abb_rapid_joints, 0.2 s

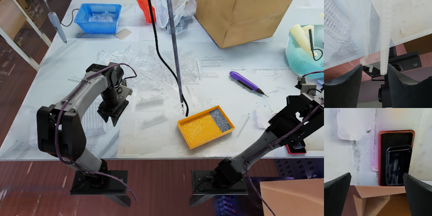R joints -58 117 106 -69 -17 -58, 233 -593 123, 33 2 -94, 1 -100 -2, 81. L joints -13 88 73 -78 0 13, 214 210 139, -5 1 -100, -44 -90 1, 39. Camera -173 -2 838, 54 0 -84, 0 -100 0
T_ROB_R: MoveAbsJ [-58.4,117.4,106.1,-69.5,-17.0,-57.8], vmax, fine, tool0;
T_ROB_R: g_MoveTo 80.9;
T_ROB_L: MoveAbsJ [-12.7,88.3,73.2,-77.8,0.0,13.4], vmax, fine, tool0;
T_ROB_L: g_MoveTo 39.1;

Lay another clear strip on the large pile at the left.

T_ROB_R: g_MoveTo 81.8;
T_ROB_L: MoveAbsJ [-5.9,85.3,72.6,-78.0,0.0,14.9], vmax, fine, tool0;
T_ROB_L: g_MoveTo 0.0;
